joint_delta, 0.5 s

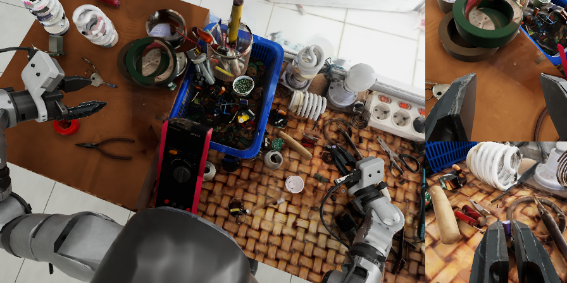R joints -24 -41 7 44 34 -15 58, 340 -218 37, 69 67 -30, 69 -72 -1, 8. L joints 21 69 67 -19 -40 65 -69, 216 294 193, 66 -47 -58, -50 -86 12, 55. Camera 112 6 689, 20 8 -98, 38 -92 0

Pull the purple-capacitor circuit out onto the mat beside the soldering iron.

R499500500501500500501492 L623353700570636416446501
